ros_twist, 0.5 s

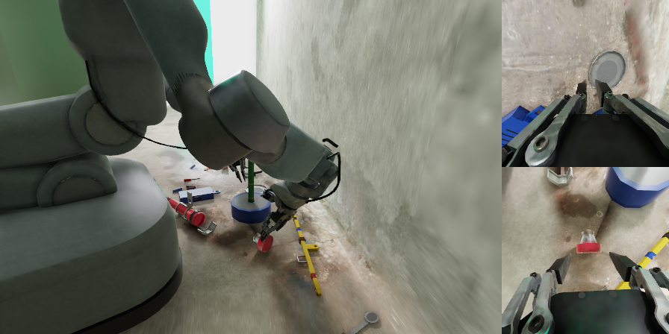R 308 -194 69, -12 41 -91, 96 26 0, 73. L 463 241 50, 23 -20 -95, 72 -62 30, 16. Camera -104 -749 558, 49 79 -36, 85 -52 0

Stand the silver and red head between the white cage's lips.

right_twist: {linear: {x: -0.003, y: 0.010, z: -0.026}, angular: {x: 0.00, y: 0.02, z: -0.03}}
right_gripper: {position: 0.074}
left_twist: {linear: {x: 0.001, y: 0.000, z: 0.000}, angular: {x: 0.00, y: 0.00, z: 0.00}}
left_gripper: {position: 0.016}
